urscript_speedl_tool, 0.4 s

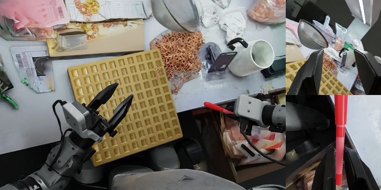R 448 637 25, -36 93 9, 25 0 97, 10. L 130 545 58, 62 -18 76, 56 -58 -59, 40. Camera 856, 31 95 10, 95 -31 0

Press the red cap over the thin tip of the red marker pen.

speedl(in_tool([-0.046, -0.002, -0.007, 0.02, -0.13, -0.02]), a=5) # right
rq_move(255) # right
speedl(in_tool([0.000, 0.000, 0.000, 0.00, 0.00, 0.00]), a=5) # left
rq_move(130) # left
